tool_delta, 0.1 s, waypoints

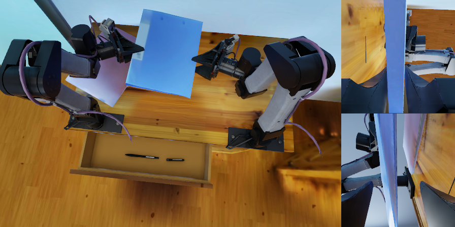R 94 667 376, -89 9 44, 8 100 -4, 70. L -112 638 414, 91 14 39, 13 -99 4, 22. Camera 768, 0 97 26, 100 0 0

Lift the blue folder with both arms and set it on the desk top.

R509495523499502501458 L501499500501500501478
